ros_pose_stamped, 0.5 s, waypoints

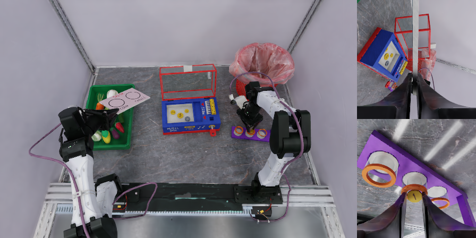R 297 -307 53, 1 2 -100, 56 -83 -1, 21. L 263 279 268, 88 -22 -42, 40 -11 91, 6. Camera -159 7 949, 49 3 -87, 1 -100 -3
right_pose: {position: {x: 0.2975, y: -0.3071, z: 0.0528}, orientation: {x: -0.956, y: -0.292, z: -0.007, w: 0.007}}
right_gripper: {position: 0.0209}
left_pose: {position: {x: 0.2630, y: 0.2792, z: 0.2683}, orientation: {x: 0.665, y: 0.516, z: 0.335, w: 0.422}}
left_gripper: {position: 0.0058}

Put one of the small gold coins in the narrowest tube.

right_pose: {position: {x: 0.2975, y: -0.3066, z: 0.0528}, orientation: {x: -0.956, y: -0.292, z: -0.006, w: 0.007}}
right_gripper: {position: 0.0359}
left_pose: {position: {x: 0.2629, y: 0.2791, z: 0.2685}, orientation: {x: 0.666, y: 0.516, z: 0.335, w: 0.422}}
left_gripper: {position: 0.0000}
